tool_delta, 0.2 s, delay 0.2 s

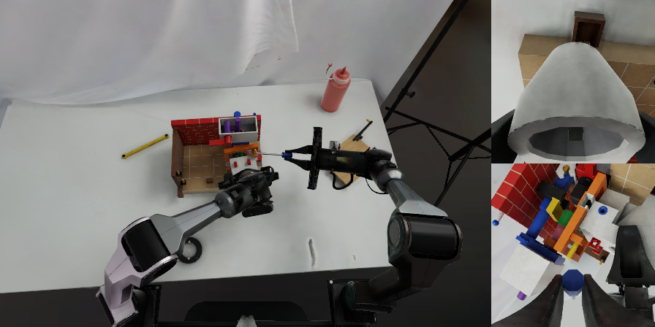R 117 740 371, -88 36 30, -8 51 -86, 14. L -4 820 336, -10 87 48, -98 -1 -19, 78. Camera 940, -1 91 42, 100 1 0

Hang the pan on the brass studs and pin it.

R500500500500500500486 L499507501504499506459
